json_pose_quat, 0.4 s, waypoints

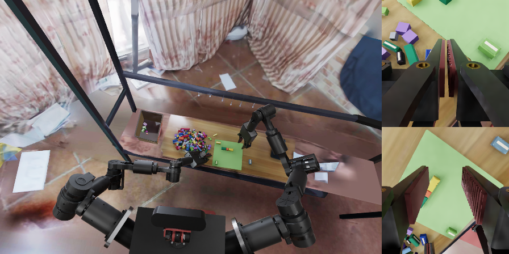R 513 -316 113, 1 0 -100, -87 -50 -1, 37. L 443 -120 36, 45 -54 -72, -78 -63 -1, 3. Camera -89 -27 1435, 46 3 -89, 10 -99 2
{"right": {"position": [0.513, -0.316, 0.113], "rotation": [0.000, -0.866, 0.500, -0.004], "gripper": 0.037}, "left": {"position": [0.443, -0.120, 0.036], "rotation": [0.156, 0.835, -0.401, 0.343], "gripper": 0.003}}

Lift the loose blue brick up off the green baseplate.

{"right": {"rotation": [0.001, -0.866, 0.499, -0.004], "gripper": 0.039}, "left": {"position": [0.443, -0.112, 0.045], "rotation": [0.161, 0.835, -0.399, 0.342], "gripper": 0.038}}
